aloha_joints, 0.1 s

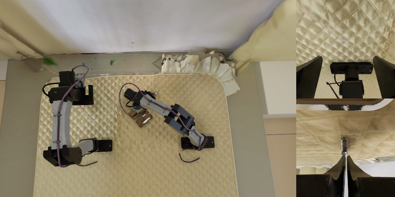R joints 54 126 90 -59 22 -76, 301 -51 27, 25 -27 -93, 75 66 1, 3. L joints 4 83 78 -75 1 5, 242 329 185, 18 0 -98, -1 -100 0, 86. Camera 70 -11 1111, 19 -1 -98, -3 -100 0
[0.077, 1.442, 1.363, -1.317, 0.013, 0.081, 0.99, 0.947, 2.206, 1.580, -1.022, 0.376, -1.332, 0.03]

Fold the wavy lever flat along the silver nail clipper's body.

[0.077, 1.442, 1.363, -1.317, 0.013, 0.081, 1.00, 0.953, 2.235, 1.554, -0.986, 0.367, -1.333, 0.03]
